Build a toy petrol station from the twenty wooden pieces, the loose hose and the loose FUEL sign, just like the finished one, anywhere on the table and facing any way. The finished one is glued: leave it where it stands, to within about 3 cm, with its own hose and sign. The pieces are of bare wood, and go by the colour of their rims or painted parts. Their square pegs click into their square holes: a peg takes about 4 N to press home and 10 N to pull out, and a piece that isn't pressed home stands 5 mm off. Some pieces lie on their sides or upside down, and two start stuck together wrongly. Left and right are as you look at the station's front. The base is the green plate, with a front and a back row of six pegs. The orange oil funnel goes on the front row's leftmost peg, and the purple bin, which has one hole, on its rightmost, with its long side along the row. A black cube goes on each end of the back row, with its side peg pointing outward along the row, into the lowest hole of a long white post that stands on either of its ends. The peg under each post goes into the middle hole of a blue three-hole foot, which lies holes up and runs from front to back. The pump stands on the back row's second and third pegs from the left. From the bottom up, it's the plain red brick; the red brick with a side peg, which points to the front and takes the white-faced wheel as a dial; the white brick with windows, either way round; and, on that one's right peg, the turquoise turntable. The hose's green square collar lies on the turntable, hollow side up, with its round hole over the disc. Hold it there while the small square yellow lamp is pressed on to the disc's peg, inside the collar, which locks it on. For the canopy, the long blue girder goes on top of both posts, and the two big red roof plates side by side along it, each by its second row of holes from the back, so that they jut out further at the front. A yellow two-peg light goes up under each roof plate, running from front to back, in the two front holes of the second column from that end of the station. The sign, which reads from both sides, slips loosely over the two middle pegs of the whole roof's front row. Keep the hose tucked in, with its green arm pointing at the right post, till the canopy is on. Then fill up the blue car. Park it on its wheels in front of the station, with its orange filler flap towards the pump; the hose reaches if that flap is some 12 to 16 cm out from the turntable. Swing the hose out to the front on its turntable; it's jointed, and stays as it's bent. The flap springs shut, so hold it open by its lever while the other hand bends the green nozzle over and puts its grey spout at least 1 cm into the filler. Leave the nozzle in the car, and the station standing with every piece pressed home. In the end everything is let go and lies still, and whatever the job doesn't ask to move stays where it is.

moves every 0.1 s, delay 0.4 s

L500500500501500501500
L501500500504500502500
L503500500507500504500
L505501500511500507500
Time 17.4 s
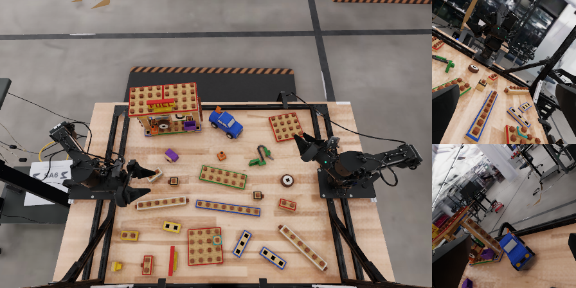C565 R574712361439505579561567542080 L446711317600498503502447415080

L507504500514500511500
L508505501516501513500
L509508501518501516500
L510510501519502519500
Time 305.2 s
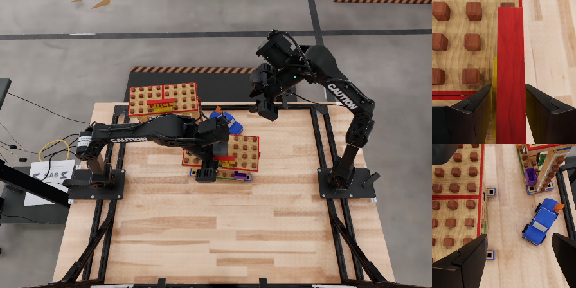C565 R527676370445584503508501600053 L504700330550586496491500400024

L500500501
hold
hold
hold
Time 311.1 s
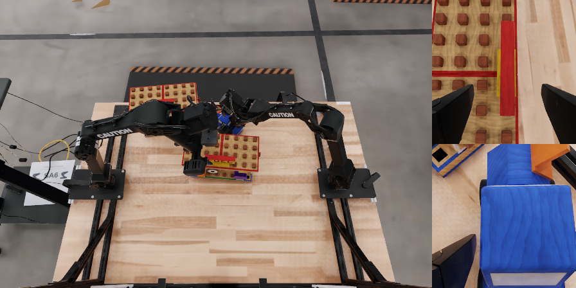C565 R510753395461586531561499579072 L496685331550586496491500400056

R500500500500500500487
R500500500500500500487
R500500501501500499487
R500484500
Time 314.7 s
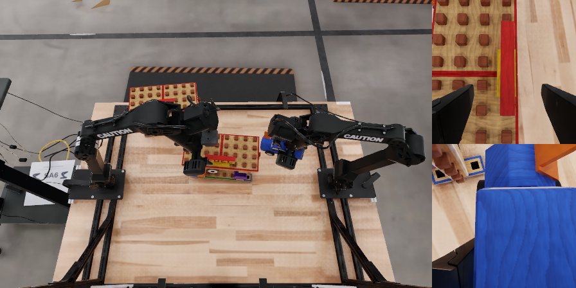C565 R561722347482595525531481593056 L496685331550586496491500400056

R519515473501494502490
R516512479501495503490
R514510485501496502490
R511508490501497502490
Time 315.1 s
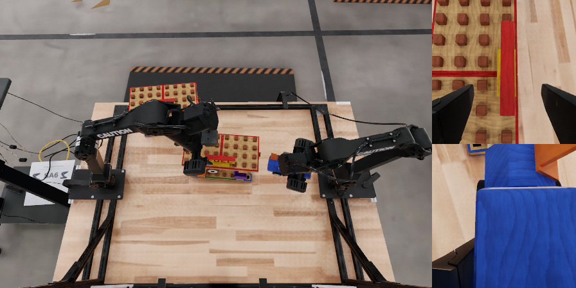C565 R569728332478594526523479595056 L496685331550586496491500400056

R507505495
R503502498
hold
hold
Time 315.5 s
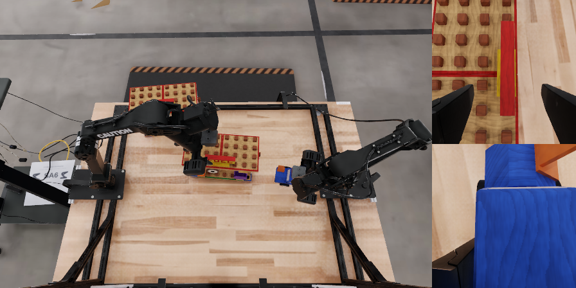C565 R574732325473593526519479596056 L496685331550586496491500400056

hold
hold
R496500498
R485500493499499501490
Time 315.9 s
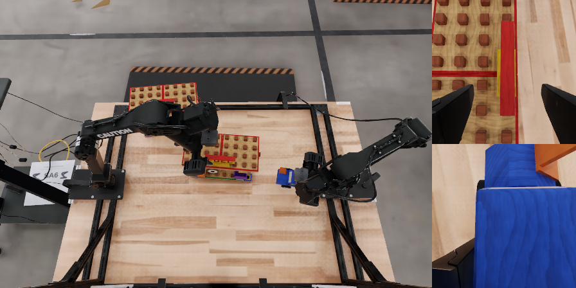C565 R575733325473593526518479596056 L496685331550586496491500400056

R470501485497498503490
R455502479495498505490
R444506474494497506490
R436510472493496507490
R431514473493496508490
R430518475494496508490
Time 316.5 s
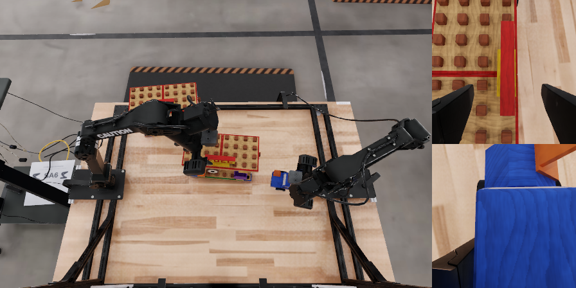C565 R565734320470593523517482597056 L496685331550586496491500400056

R433521478495496508490
R440522482495496507490
R449521486496497507490
R462518490497497505490
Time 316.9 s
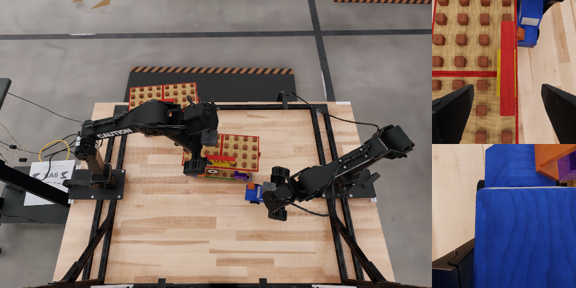C565 R539740309460591513514493599056 L496685331550586496491500400056

R477511494499498503490
R490504497
R498500499
hold
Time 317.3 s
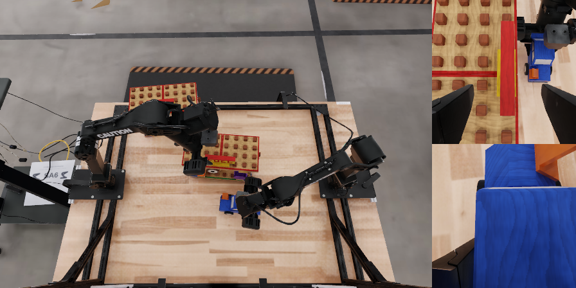C565 R520748303453588506511499599056 L496685331550586496491500400056

hold
hold
hold
R500506500
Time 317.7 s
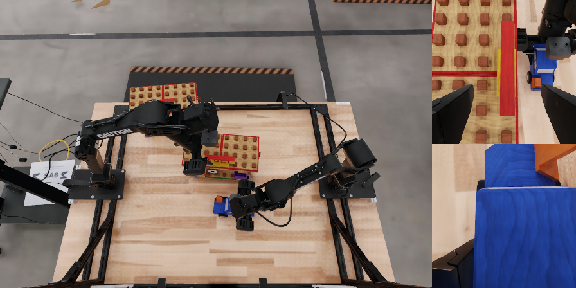C565 R516750302451587505509499600056 L496685331550586496491500400056

R499512500
R499510500
R499507500
R500507500
R500507499
R500505499
R499502499
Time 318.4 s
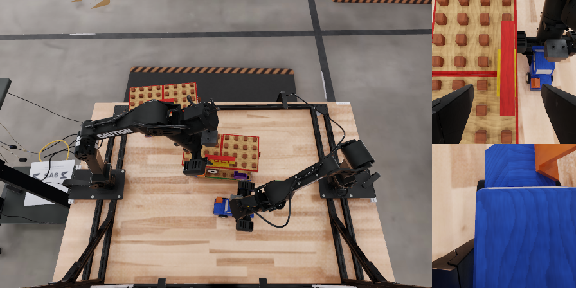C565 R516753302451587505509499600056 L496685331550586496491500400056

hold
R500500500500500501514
R500500499500500501510
R500500500500500500507
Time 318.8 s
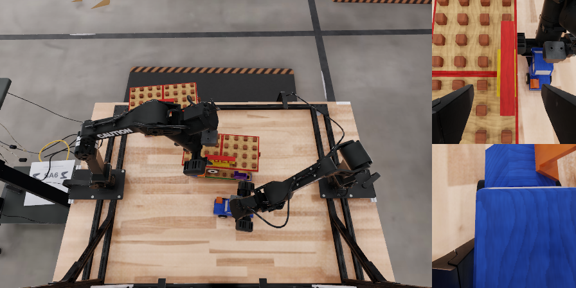C565 R516756302451587505510499600056 L496685331550586496491500400056

hold
hold
hold
R508489499
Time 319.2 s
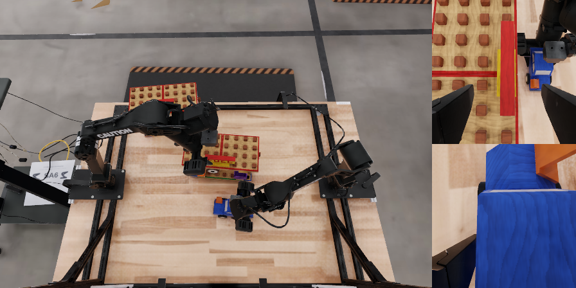C565 R516755302450586505510499600066 L496685331550586496491500400056

R515476499
R519462498
R519456498
R512471499
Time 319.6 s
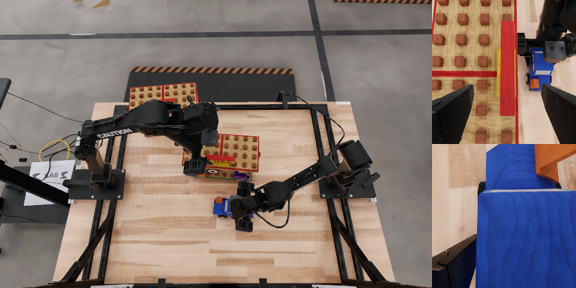C565 R516754302450587505509499600065 L496685331550586496491500400056

R504490500
hold
hold
hold
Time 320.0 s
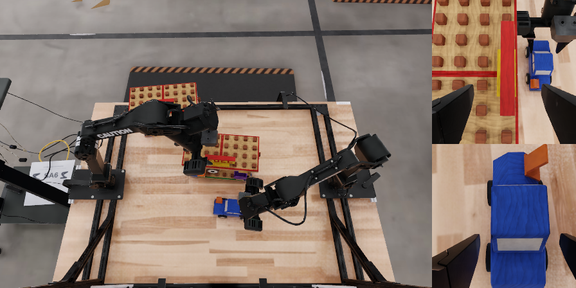C565 R523740301450587505509499600065 L496685331550586496491500400056

hold
R504500498501500499500
R516500494503500495500
R531499490507501492500
R542496489511501491500
R548492492514500491500
R548488496516499492500
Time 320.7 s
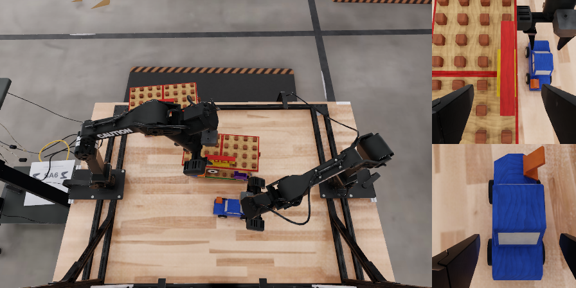C565 R524740301452587506509498600065 L496685331550586496491500400056

R542486500515499495500
R532486502513499497500
R519490503508499499500
R508494501504500500500
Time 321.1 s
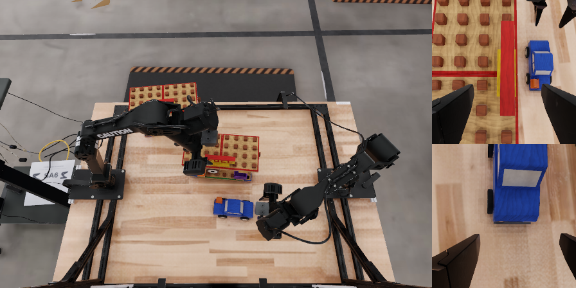C565 R544737298463590523507478597065 L496685331550586496491500400056

R502498500
hold
hold
hold
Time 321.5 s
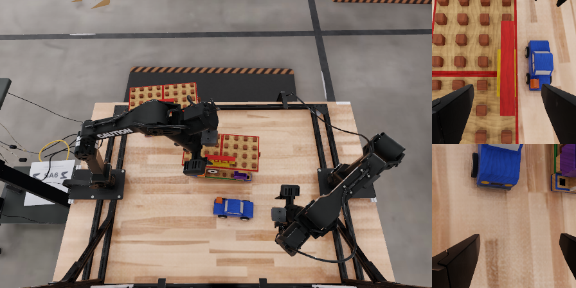C565 R552733299465587534505466594065 L496685331550586496491500400056

L502500497500500499500
L508500489502498497500
L516498478505495493500
L523495466506492489500
L525492454505490485500
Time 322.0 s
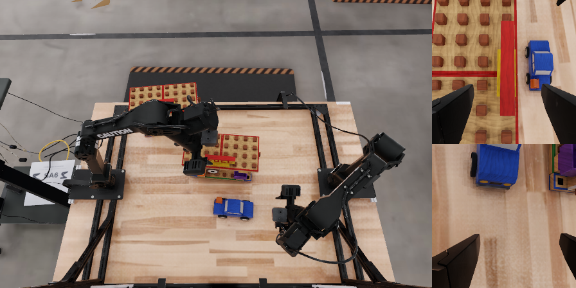C565 R553733299465587535506465594065 L496685331550586496491500400056

L524489444503489482500
L518484436500488479500
L510481431496488476500
L501480430493489476500
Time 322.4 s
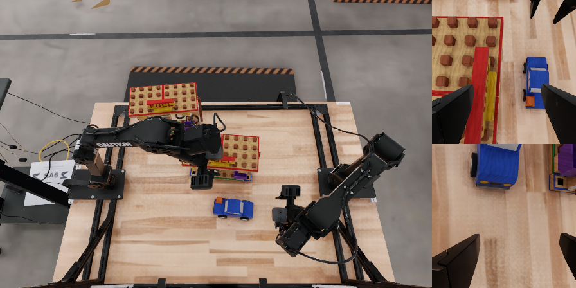C565 R553732299465587535506465594065 L504684317561579507500508400056

L493480436491490478500
L488482445490492481500
L487486459490494485500
L490492476493497491500
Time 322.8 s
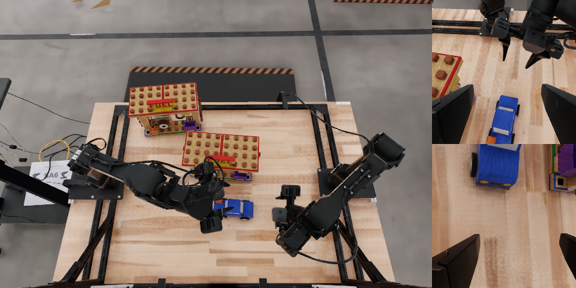C565 R553732299465587535506465594065 L509678290581556516518503402056

L496496492497499496500
hold
hold
hold
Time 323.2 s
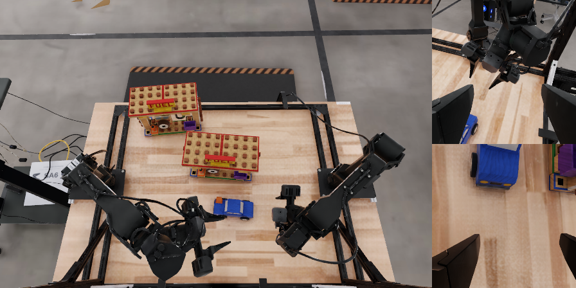C565 R553732299465587535506465593065 L505672272590540518525487404056

hold
L505508506500496501500
L518530522501487502500
L533559546502475504500
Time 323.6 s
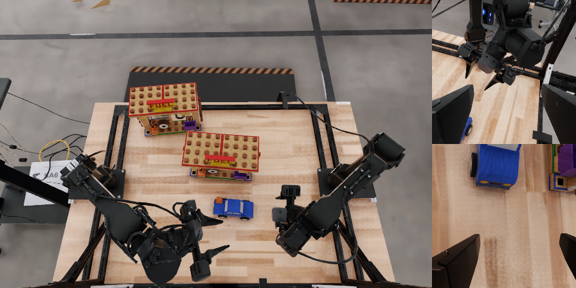C565 R553732299465587535506465593065 L505672272590539518525486404056

L539585570504464504500
L533597589506459502500
L520600600508458500500
L506593600510461498500
L494579590512467498500
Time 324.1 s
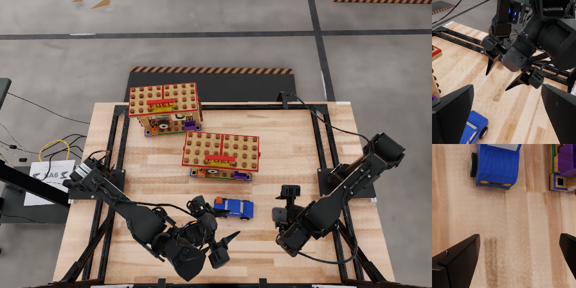C565 R553732299465587535506465593065 L513688284582542539547490412056

L487560570511476498500
L489535542507486498500
L495514516503495499500
L499502503
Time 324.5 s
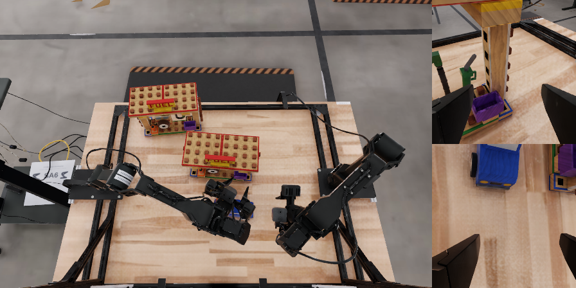C565 R553732299465587535506465593065 L518730328543532585589498455056

hold
hold
hold
hold
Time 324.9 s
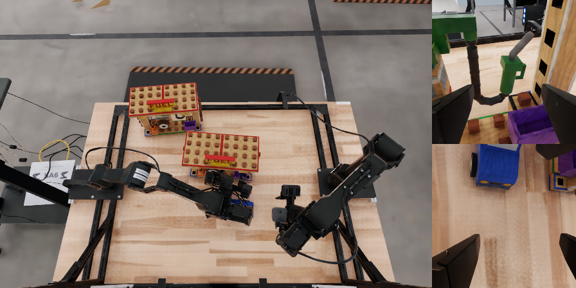C565 R553732299465587535506465593065 L515739338533526591594500466056

L501504502500499502472
L502509504500499504472
R500500500500499500465 L503508506500499503482
R500500500500499500465 L503504506
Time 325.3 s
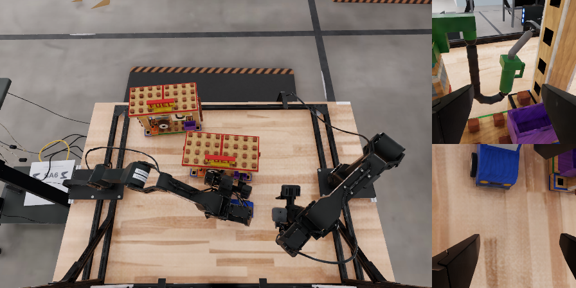C565 R553732299465587535506465593065 L515739338533526591594500466056

R500500501500500500478 L504502510
L504504513
L504505514
L505504513
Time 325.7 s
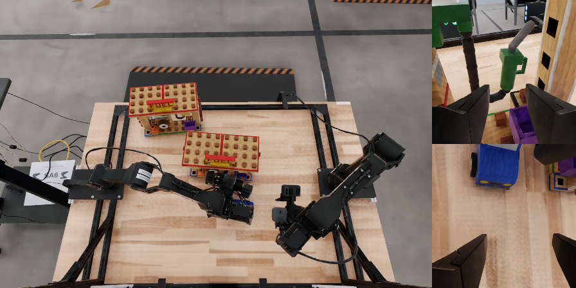C565 R553733299465587535505465594035 L516741340531527591594503467029

L504502508
L501500503500500500472
L500500500500500500472
L500501499500500500484
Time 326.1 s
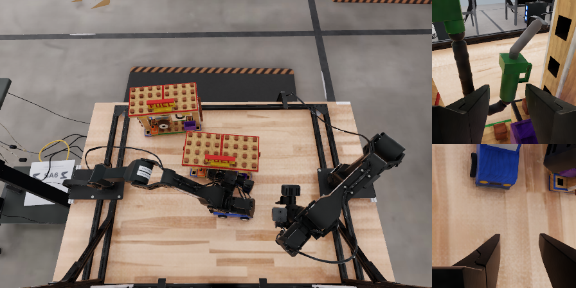C565 R552732299465587535505465594031 L517743344531527591594503467029

L500501500500500500487
L500500500500500500487
L500500500500500500487
L500498494498504498490
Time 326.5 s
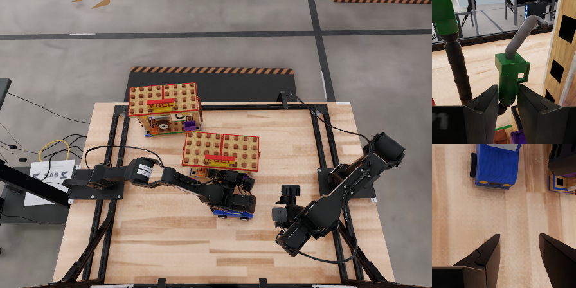C565 R552732299465587535506465594031 L518743346531527591594504467014

L499497488497507497490
L499496485496509496490
L499497490498507498490
L499496490498507497490
L499495488497508497490
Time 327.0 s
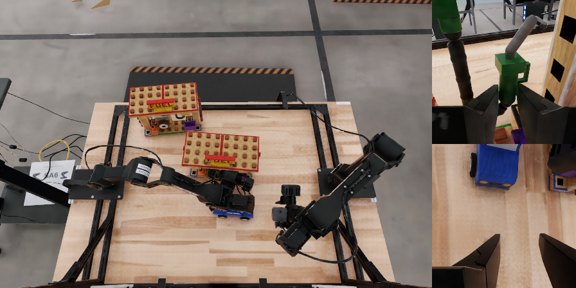C565 R552732299465587535506465594031 L518742344536528589593501463013

L499495485496509496490
L500496489497506497490
L499497490497507497490
L499496488497508497490
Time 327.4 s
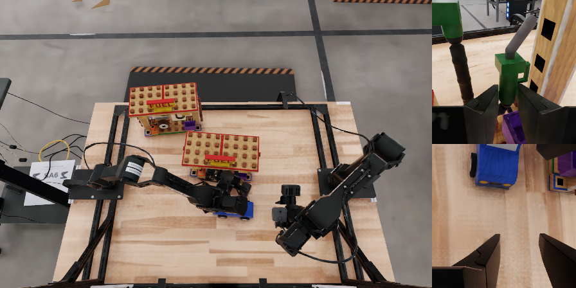C565 R552732299465587535506465594031 L517741340545529585589496455013

L499495485496510497490
L499496489497507498490
L495499493501510501490
L492500492505514505490
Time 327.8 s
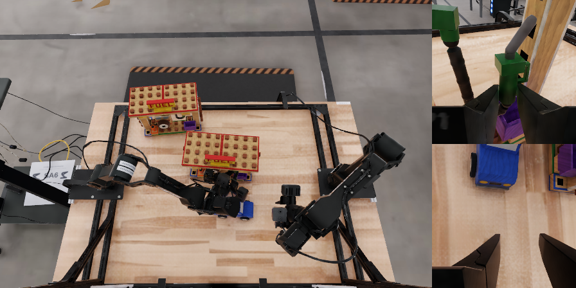C565 R552732299465587535506465594031 L517740335554531578584489446013

L490502490507518507490
L490500490507518506490
L489501491507518506490
L490500491507518506490
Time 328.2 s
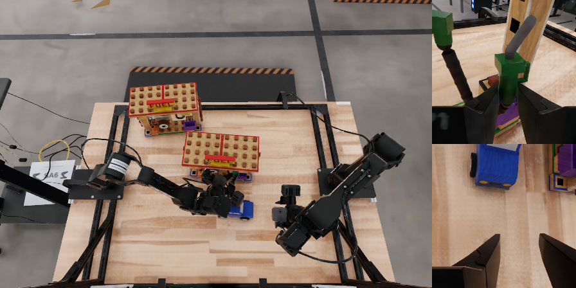C565 R552732299465587535506465594031 L516739331566532568573490433013

L489501490507518507490
L489501490507518506490
L489501489507518506490
L490502489506519506490
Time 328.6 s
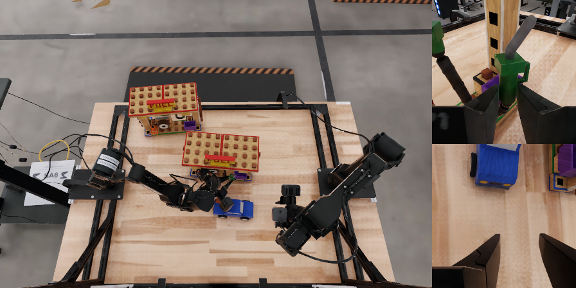C565 R552732299465587535506465594031 L512739327578532554557500418013

L491502492511515506490
L493502496515512504490
L494502498518510503490
L493503498518510503490
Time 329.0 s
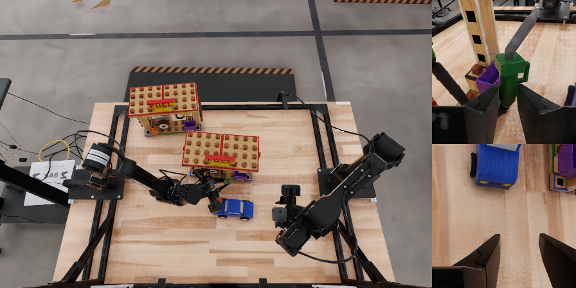C565 R552732299465587535506465594031 L507739323587536535532514406013

L493503497518510503490
L493503498518510503490
L494503498518511503490
L494504498518511503490
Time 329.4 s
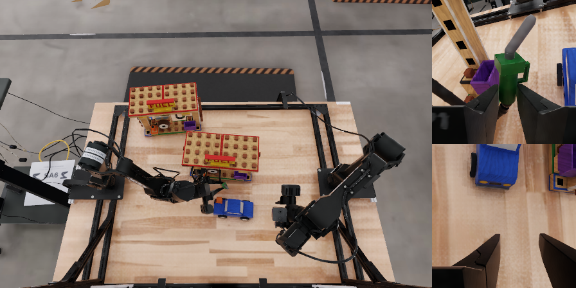C565 R552732299465587535506465594031 L505739322590534527515535408013

L494503500518509502490
L494501501518509502490
L495500502518509502490
L494501502518509501490
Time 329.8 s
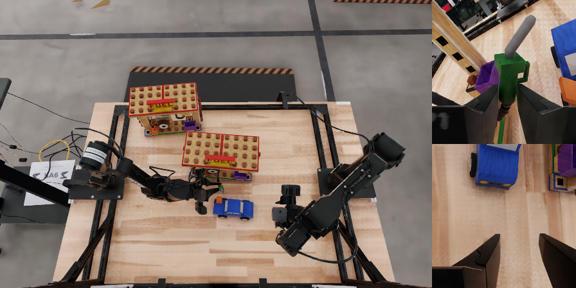C565 R552732299465587535506465594031 L503740321592532523502555416013

L494500502518509501490
L494500502518508501490
L495501502518508502490
L495500501518509501490
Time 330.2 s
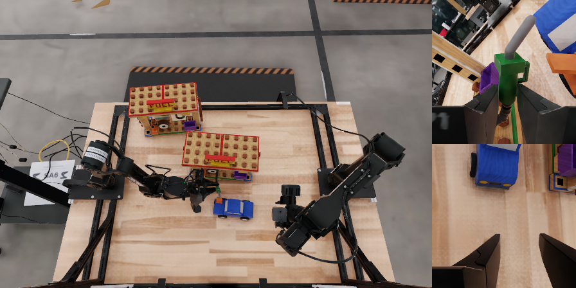C565 R552732299465587535506465594031 L500740321594529516488575435013

L494501501518509501490
L494500502517508501490
L497500501511505501490
L497500501510505501490
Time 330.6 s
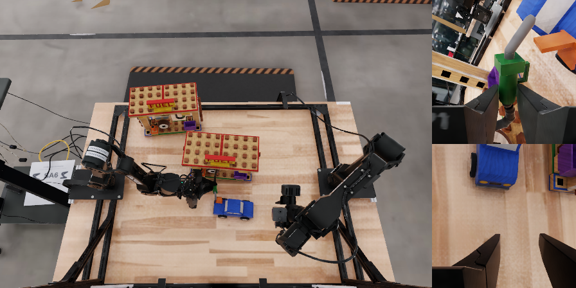C565 R552732299465587535506465594031 L498740321595528513481587454013

L496499501511506501490
L496500502511505501490
L497500501510505500490
L497500501510505500490
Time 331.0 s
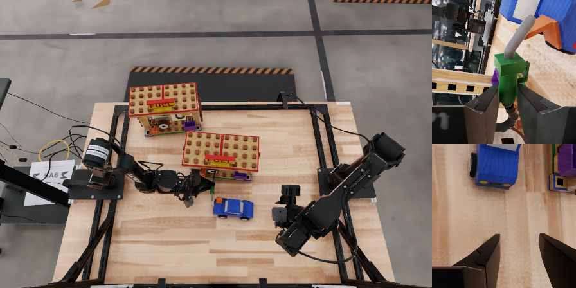C565 R552732299465587535506465594031 L496741322596527508476594475013

L497500501510505501490
L497501501508504501490
L497500501507503501490
L498499501508503500490
